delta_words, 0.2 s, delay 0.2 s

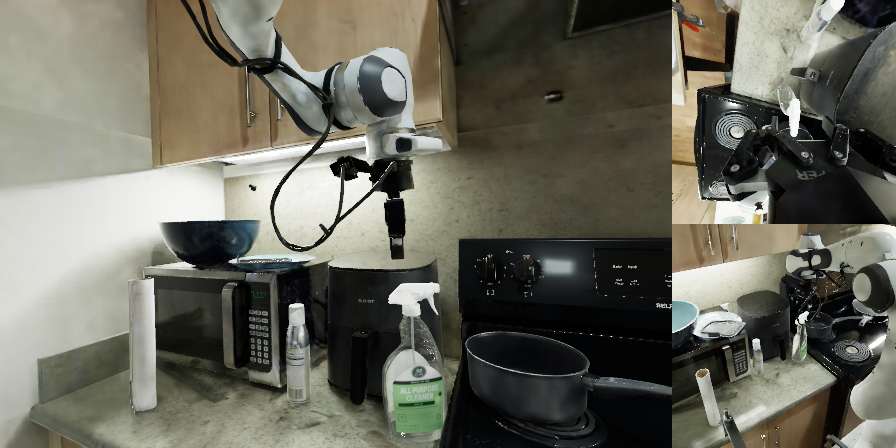R 109 59 596, 4 100 9, 15 -9 98, 79. Camera 391, 0 0 100, 100 3 0

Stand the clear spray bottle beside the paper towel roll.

R right 27 down 7 away 3 tipnear 2 cw 5 tipleft 1 close 1
